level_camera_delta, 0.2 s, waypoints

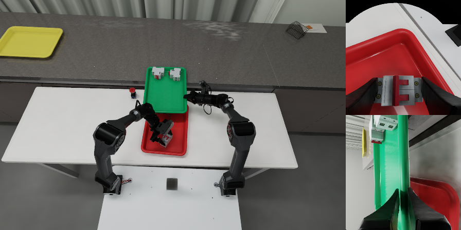R 98 882 609, -81 44 39, 47 88 -1, 11. L -15 938 371, 52 79 -33, -53 0 -84, 67. Camera 1001, 2 87 48, 100 -2 0

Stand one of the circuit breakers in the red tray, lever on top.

R502500500500500500489 L491489505506496500501
